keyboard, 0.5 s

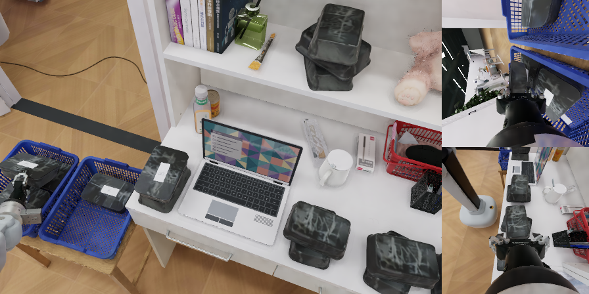R 548 862 260, -42 90 13, 30 0 95, 102. L -681 1066 614, -21 41 89, -16 88 -45, 46. Camera 1003, 0 82 57, 100 0 0

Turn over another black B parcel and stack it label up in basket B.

R> a15 f8 w4 q1 L> d2 f6 w9 x45
